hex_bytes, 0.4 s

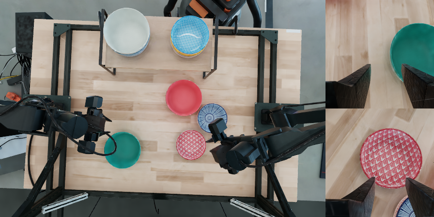R 174 665 -124, -53 83 -18, -41 -6 91, 35. L -206 640 -49, 55 82 -16, -10 -13 -99, 35. Camera 799, -1 100 2, 100 1 0

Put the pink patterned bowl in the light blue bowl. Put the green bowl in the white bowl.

7FF70488483F7FD7888D67B28B58807C57F584F8B1
